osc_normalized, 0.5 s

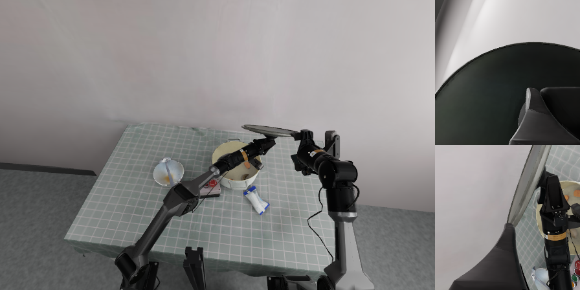R 343 -230 419, 84 19 -52, -48 -20 -85, 71. L 507 -197 248, 44 -86 25, 79 24 -56, 40. Camera -123 -6 928, 65 4 -76, 10 -99 3

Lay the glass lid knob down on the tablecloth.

[0.060, 0.017, 0.012, 0.135, 0.078, -0.073, -0.39, -0.036, -0.028, -0.003, 0.065, -0.159, -0.020, 0.60]
